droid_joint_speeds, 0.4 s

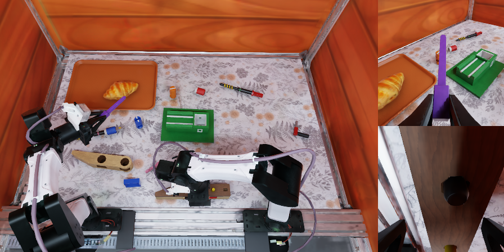R joints 74 104 67 -67 5 -17, 91 -70 47, 0 -28 -96, 100 0 0, 75. L joints 25 61 33 -12 68 39, 288 268 211, 65 -72 -25, -74 -67 -2, 14. Camera -146 5 957, 48 -2 -88, 0 -100 3

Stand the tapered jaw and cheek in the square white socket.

[0.00, 0.00, 0.00, 0.00, 0.00, 0.00, 0.16, 0.00, 0.00, 0.00, 0.00, 0.00, 0.00, 1.00]
